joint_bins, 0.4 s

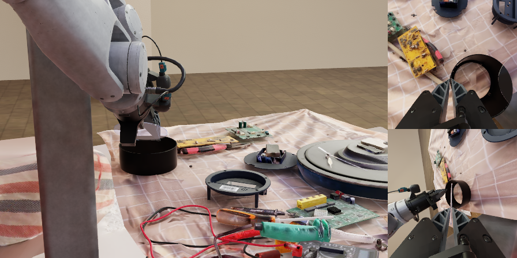R joints -113 -58 49 -83 76 23 12, 127 0 126, 20 77 -60, -16 -58 -80, 2. L joints 91 -49 -18 -85 -55 17 32, 176 154 47, 33 -10 -94, -40 -91 -5, 3. Camera 40 -1045 431, 17 94 -29, 98 -18 0

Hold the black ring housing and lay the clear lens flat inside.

142 108 120 153 121 126 130 0 128 128 128 128 128 128 128 0
